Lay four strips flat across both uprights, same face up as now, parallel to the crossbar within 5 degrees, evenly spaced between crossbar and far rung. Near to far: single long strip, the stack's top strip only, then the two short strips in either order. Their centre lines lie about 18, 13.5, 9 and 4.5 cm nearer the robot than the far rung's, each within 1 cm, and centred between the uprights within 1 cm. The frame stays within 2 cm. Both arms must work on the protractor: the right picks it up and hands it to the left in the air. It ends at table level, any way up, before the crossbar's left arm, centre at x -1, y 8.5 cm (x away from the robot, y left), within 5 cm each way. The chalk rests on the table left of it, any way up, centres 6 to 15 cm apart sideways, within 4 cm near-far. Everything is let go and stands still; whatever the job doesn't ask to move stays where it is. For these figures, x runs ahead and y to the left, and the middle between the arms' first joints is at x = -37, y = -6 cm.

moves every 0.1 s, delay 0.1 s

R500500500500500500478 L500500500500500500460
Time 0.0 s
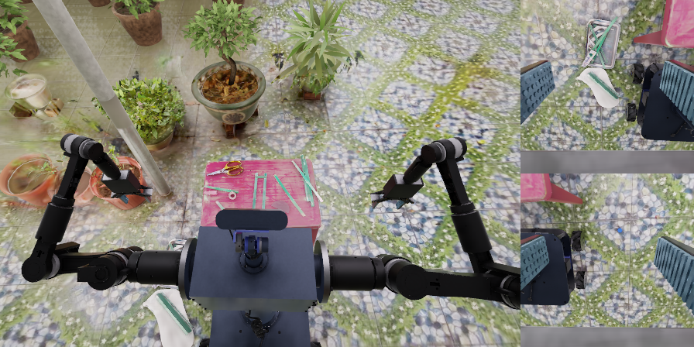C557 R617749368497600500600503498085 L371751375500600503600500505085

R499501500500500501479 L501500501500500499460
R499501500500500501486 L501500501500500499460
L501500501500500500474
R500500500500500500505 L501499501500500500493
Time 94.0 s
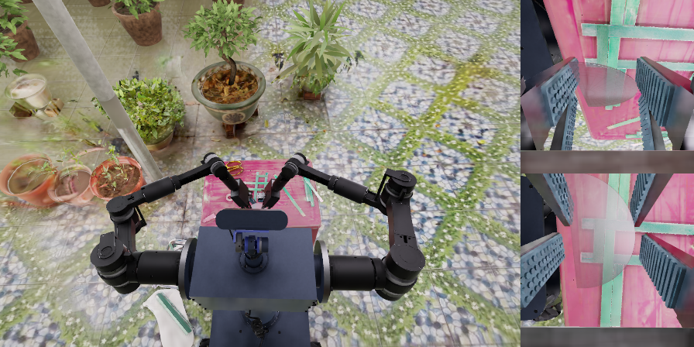C557 R492807395466594501502500600065 L486808395534594500501500600050

hold
R505488500
R509476500
R524469501
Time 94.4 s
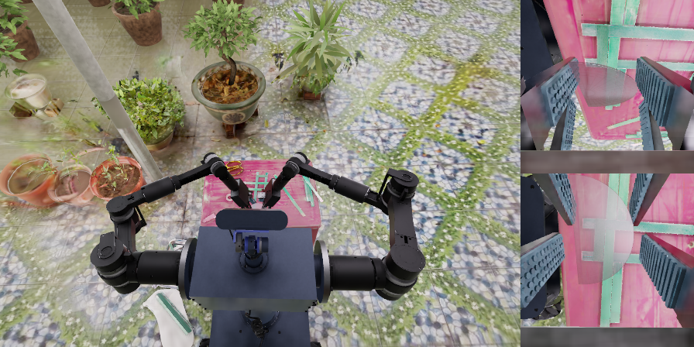C557 R494803396466594501502500600065 L486808395534594500501500600050

R537465501
R542463502500500500464
R543462502500500500464
R543463502500501500474
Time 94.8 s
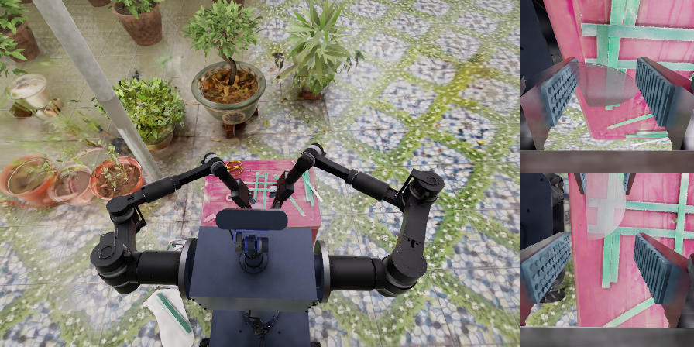C557 R509789395466594500502500600046 L486808395534594500501500600050

R543463502500501500494
R524479502500501500506
R506495502
hold
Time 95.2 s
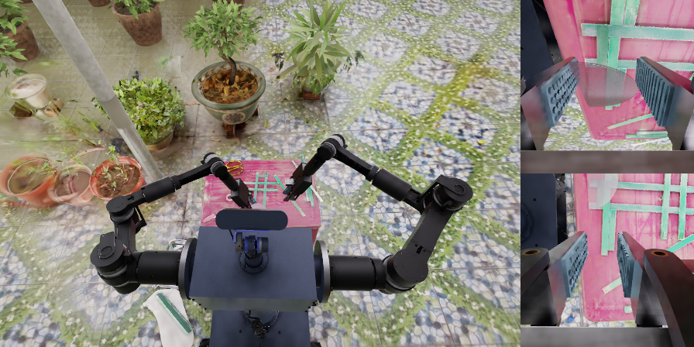C557 R522777396466594501503500600027 L486808395534594500501500600050

hold
L496501500
L484505499500500498500
L470511497499501497500
L458515495499500496500
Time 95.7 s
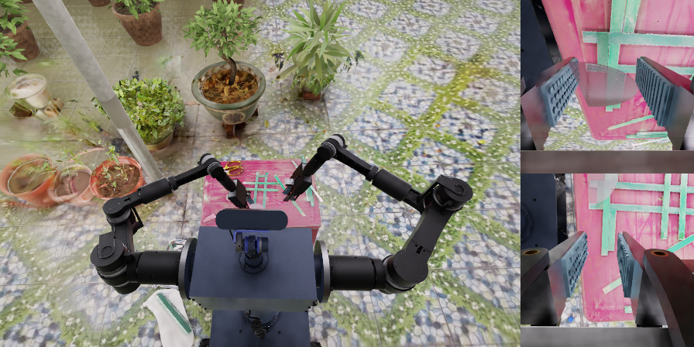C557 R522777396466594501503500600027 L481809395536593500502499600050

L450516492499499496500
L448516488499499496500
L450514485500499497500
L456511485501498497500
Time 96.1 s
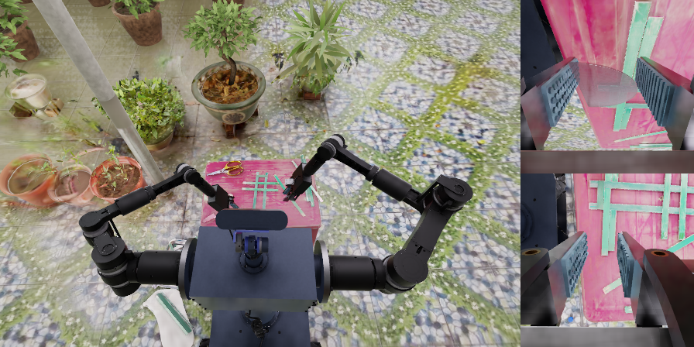C557 R522777396466594501503500600027 L458817390542591499503500600049

L465508487
L478505491
L492502497
hold
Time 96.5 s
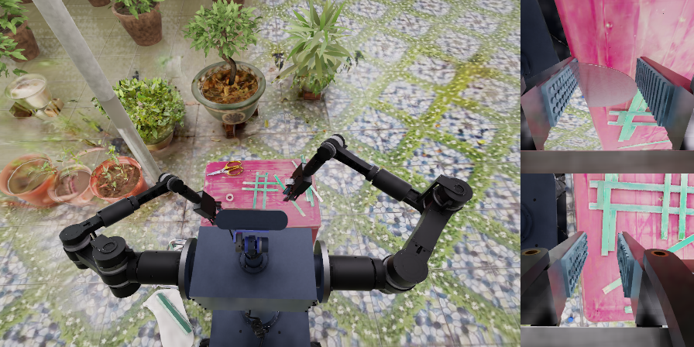C557 R522777396466594501503500600027 L449819387543590500501500600049

hold
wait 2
L500506500
L500512500
L499514500
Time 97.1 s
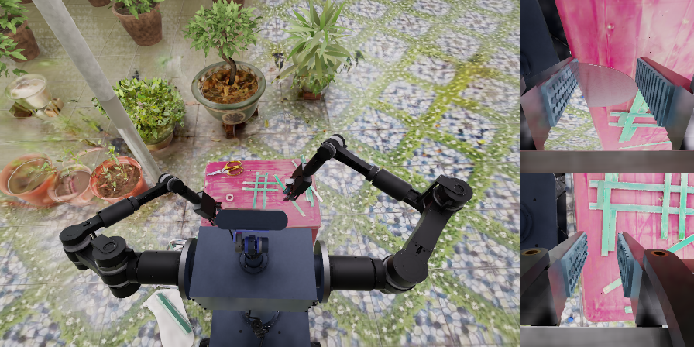C557 R522777396466594501503500600027 L449821386544590500501500600049

L500514500
L500509500
L500505500
L500505500
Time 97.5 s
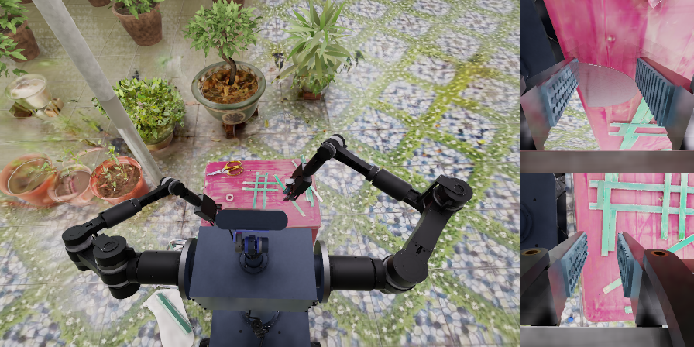C557 R522777396466594501503500600027 L448825386544590500501500600049

L500503500500500499517
L500501500500500499517
L500500500500500500513
hold
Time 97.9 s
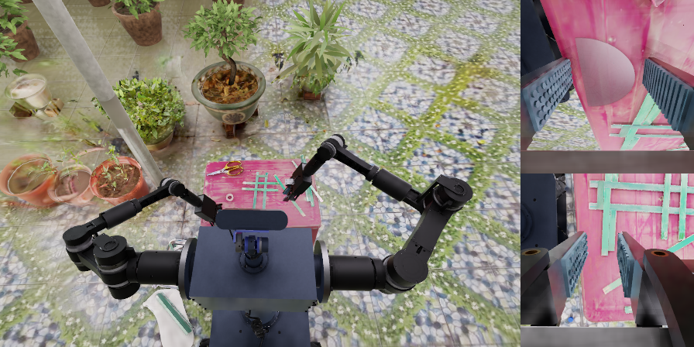C557 R522777396466594501503500600027 L449826386544590500502500600064

hold
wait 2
L500492500
L500485500
L484474502
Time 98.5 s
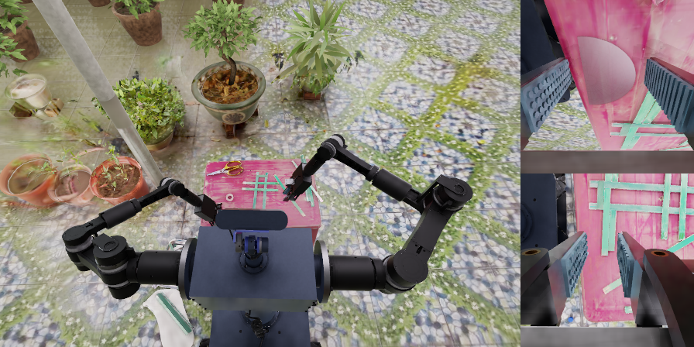C557 R522777396466594501503500600027 L449824386544590500502500600064

L469466503
L478480503
L495496501
hold
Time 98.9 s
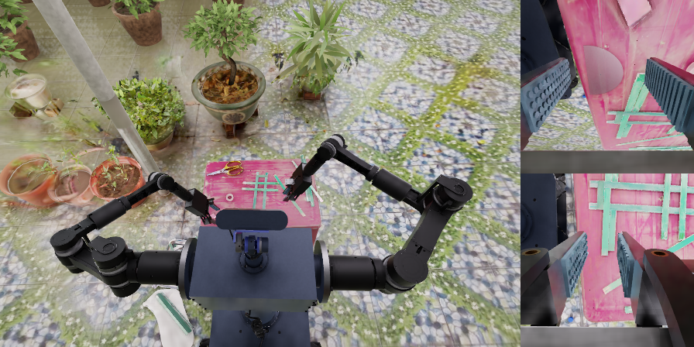C557 R522777396466594501503500600027 L441815387544590500501500600064

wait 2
L498498499500501501500
L493492498499502505500
L486485496498503511500
L478479498498503515500
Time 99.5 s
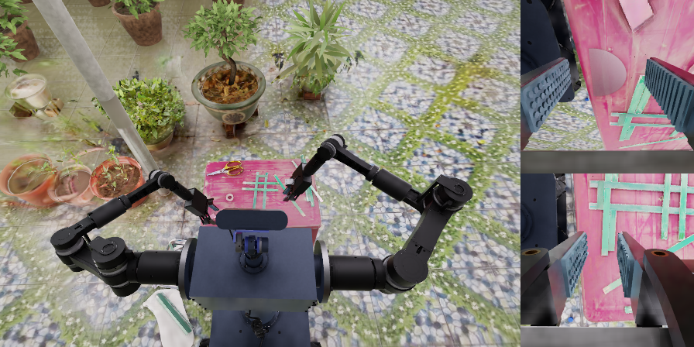C557 R522777396466594501503500600027 L437812386536593497503502600064

L470473502500502518500
L463470505501500520500
L463468508502499520500
L469472508503499516500
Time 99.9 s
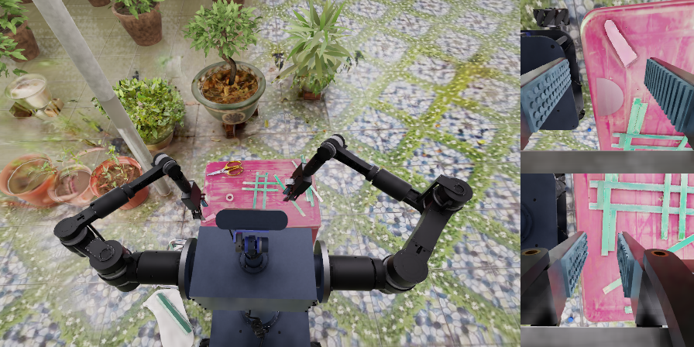C557 R522777396466594501503500600027 L423800388509600498502502600064

L481482506503499510500
L493493502501499504500
hold
hold
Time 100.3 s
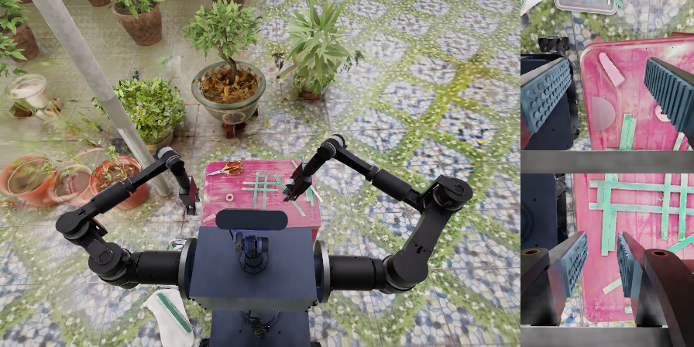C557 R522777396466594501503500600027 L418795389500600500501500600064

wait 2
R501502500500501499500
R504507501498505498500
R508514503496510497500
R511521504496514495500
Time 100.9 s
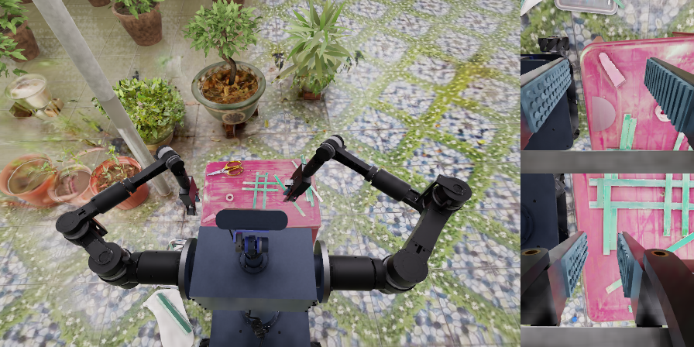C557 R523780396468595501511503599027 L418795389500600500501500600064

R515526505495518494500
R518530505494520493500
R519532504494522492500
R520534503495524492500
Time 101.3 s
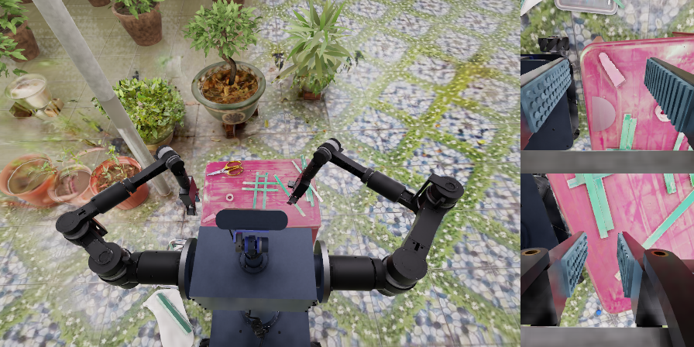C557 R530791398477597501538508592027 L418795389500600500501500600064

R521535503496525492500
R521533502496524492500
R521531500497523492500
R519529499498521492500
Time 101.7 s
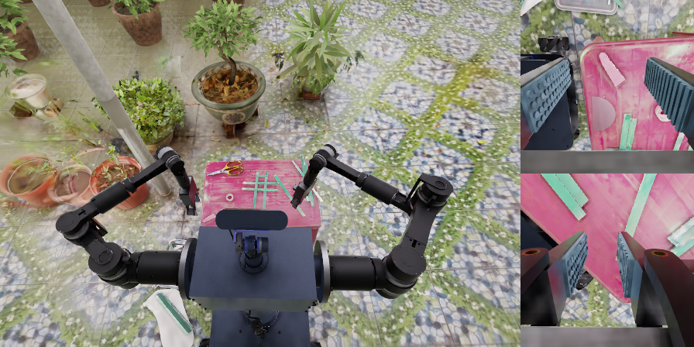C557 R540807399491600501574506567027 L418795389500600500501500600064

R517525499498518493500
R514520499499515495500
R511515499500511496500
R506508499500506498500
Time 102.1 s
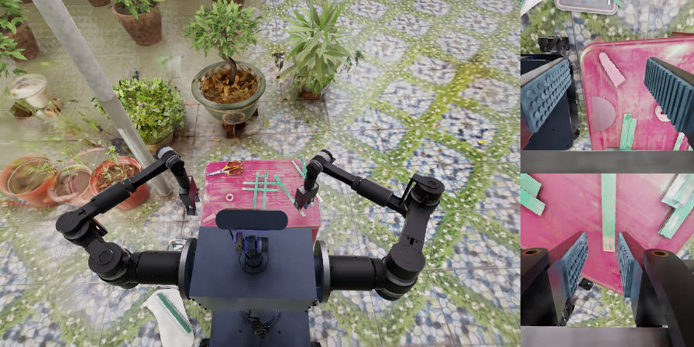C557 R546816399499600500588501547027 L418795389500600500501500600064

R502503500
hold
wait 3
R499509502500499500500
R499526505500497500500
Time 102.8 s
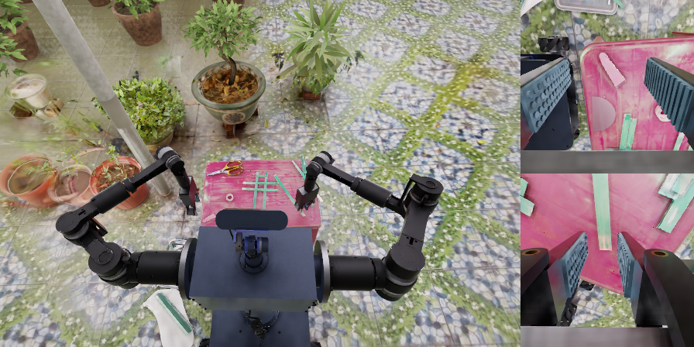C557 R547817399500600500589500546027 L418795389500600500501500600064

R499529504
R499515501
R499503499
hold
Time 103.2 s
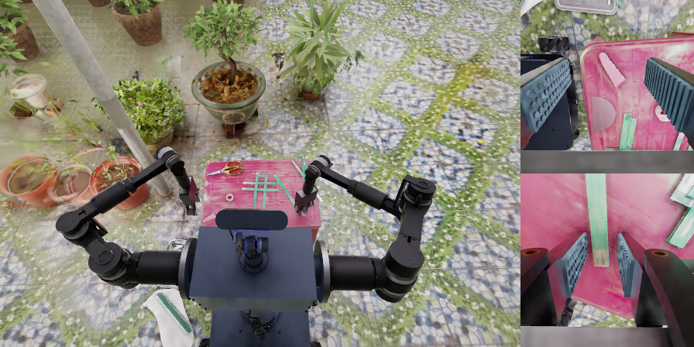C557 R547825400500600500588500548027 L418795389500600500501500600064

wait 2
R500501500500501499500
R499502500500502499500
R499502500
R500502500
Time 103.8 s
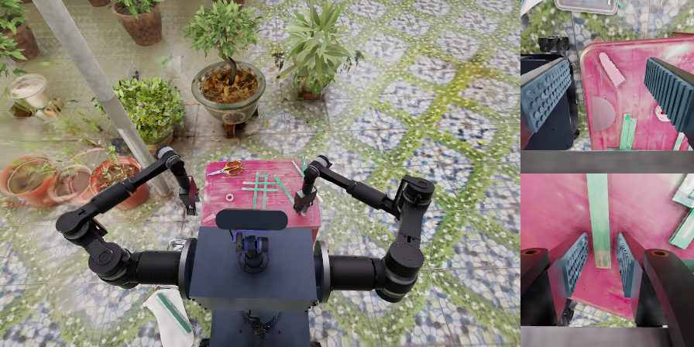C557 R547826400500600500588500547027 L418795389500600500501500600064

R499502499
R499502500
R500502500
hold
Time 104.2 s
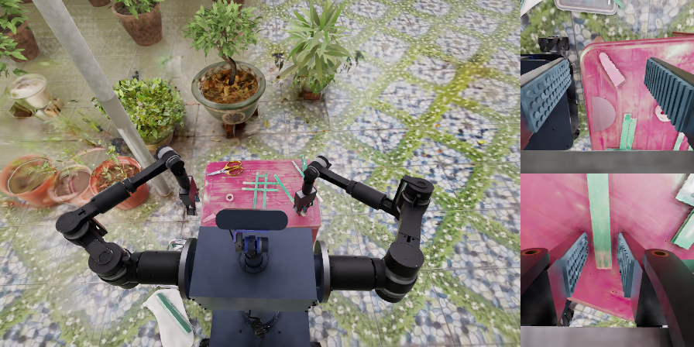C557 R546826400501600500588500547027 L418795389500600500501500600064

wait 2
R500499500
R501498500
hold
R500500500500500500495
R500501500500500500495
R500501500500500500493
hold
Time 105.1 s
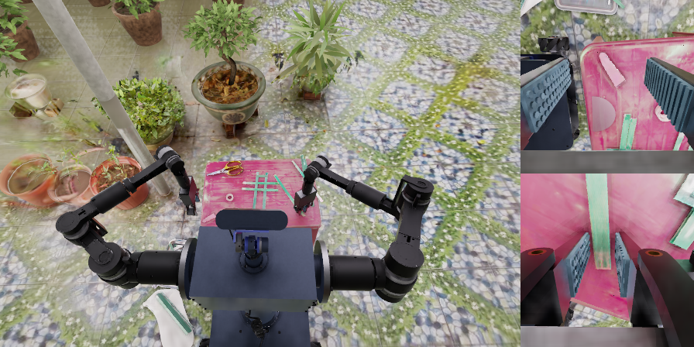C557 R547826400501600500588499547022 L418795389500600500501500600064

hold
hold
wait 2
R500500500500500500492
R500500500500500500492
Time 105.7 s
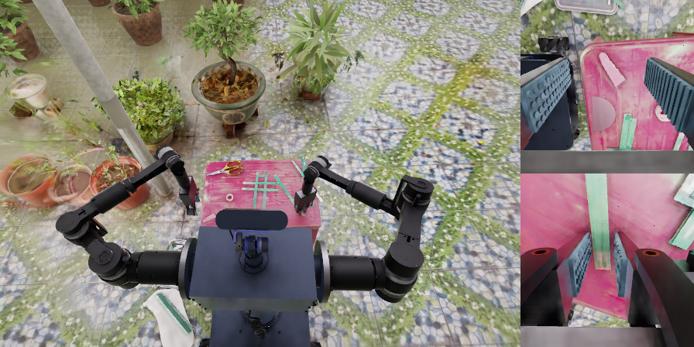C557 R547826400501600500588499547019 L418795389500600500501500600064

R500500499500500500495
hold
hold
hold
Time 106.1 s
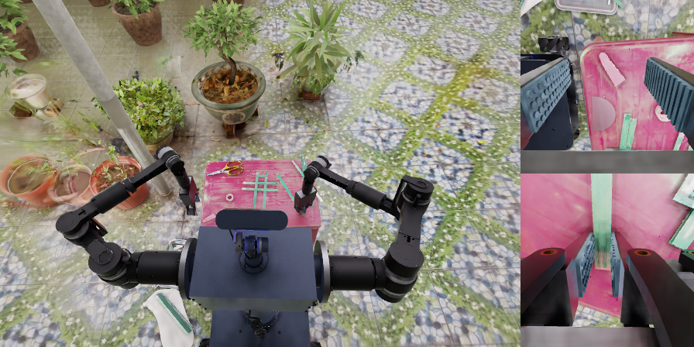C557 R547826400501600500588499547014 L418795389500600500501500600064

R500499500
R500498500
R501498497
R503499494
R505499491
R507500489
R507500488
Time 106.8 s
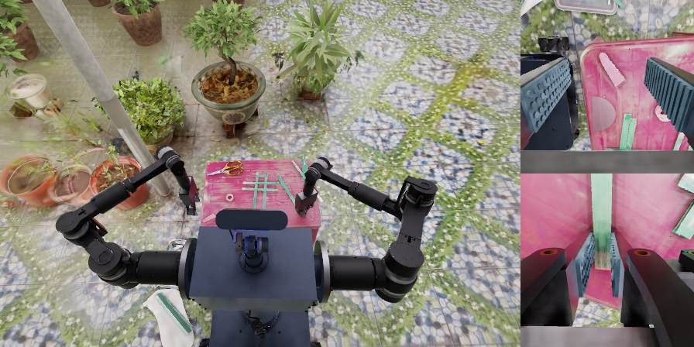C557 R548826397500600500588500547014 L418795389500600500501500600064

R504500493
R504500493
R506500489
R507500487
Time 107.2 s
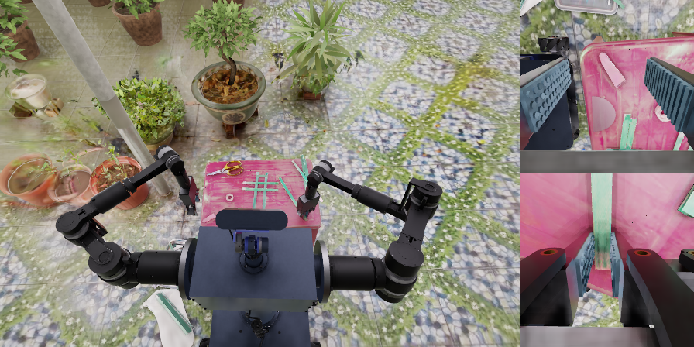C557 R550826393500600500588500547014 L418795389500600500501500600064

R507500488
R506499492
R506499491
R506500489
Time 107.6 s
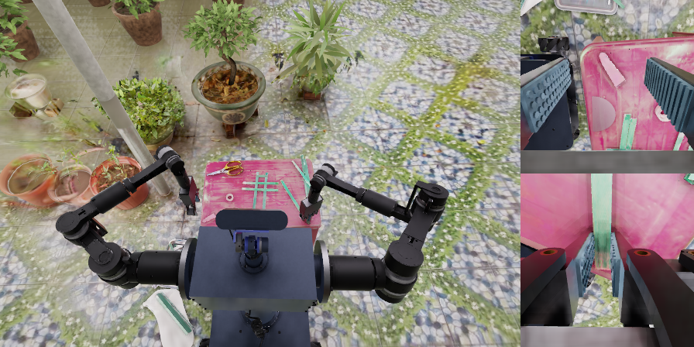C557 R553826388500600500588500547014 L418795389500600500501500600064

R506500489
R506500490
R505500491
R505500492
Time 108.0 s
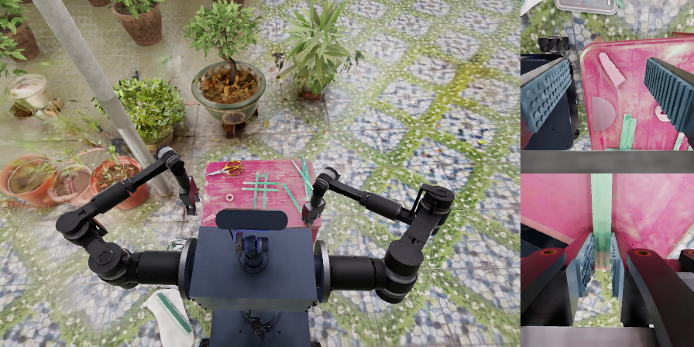C557 R555826384501600500588499547014 L418795389500600500501500600064

R504500493
R504500494
R504500494
R503500495
